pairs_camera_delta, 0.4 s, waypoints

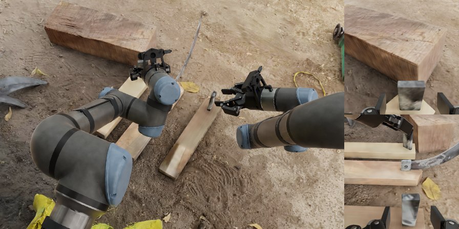R 170 -59 1280, -76 -6 65, 47 -73 49, 56. L -101 -177 1345, -29 -36 89, 95 -22 22, 69. Camera 1160, 7 -54 -84

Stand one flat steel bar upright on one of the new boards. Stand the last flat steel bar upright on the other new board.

R: position x=+20 y=-37 z=-71 rotation rx=-6.9 ry=+10.7 rz=-7.2 grip=-1 | L: position x=+11 y=-32 z=-76 rotation rx=-13.8 ry=+3.5 rz=-3.2 grip=-1
